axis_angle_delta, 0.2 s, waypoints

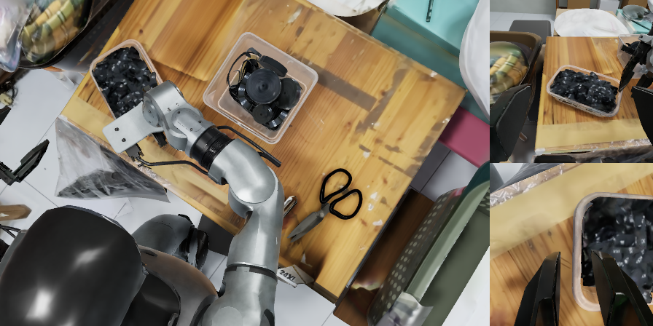R 230 134 70, -18 39 -90, 65 73 19, 22. L 154 284 196, 90 -35 -25, -36 -93 4, 82. Camera 186 -147 905, 4 11 -99, 31 -95 -9

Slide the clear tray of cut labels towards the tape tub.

right position: 0.1 0.3 -1.2; rotation: 0.06 0.05 -1.00 0.4; gripper: 2.2
left position: 0.0 0.0 0.0
